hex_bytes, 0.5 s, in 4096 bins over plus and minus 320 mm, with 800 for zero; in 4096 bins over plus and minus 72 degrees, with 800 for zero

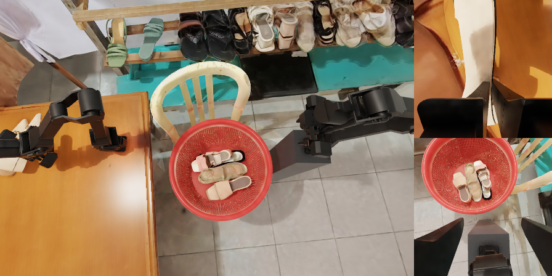R 296 719 222, -41 91 2, 4 0 100, 71. L -709 840 187, -76 64 9, 58 74 -34, 1. Camera 921, -1 96 27, 100 1 0

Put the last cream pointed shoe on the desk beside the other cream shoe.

8008008008008008002D281B86C8577FE7F97F7AEB
